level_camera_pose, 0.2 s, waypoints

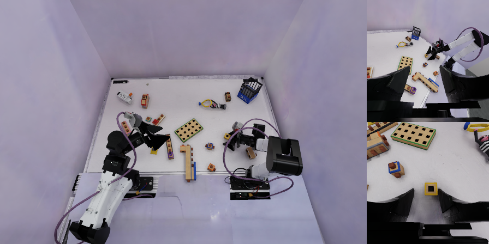R 245 933 430, -80 40 44, 50 5 87, 69. L -105 675 348, 84 -3 55, 49 -43 -76, 82. Camera 953, -2 86 51, 100 2 0
R561733357420540544550505587069 L474669337584497555549457424082

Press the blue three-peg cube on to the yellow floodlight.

R561727358419539544550505587070
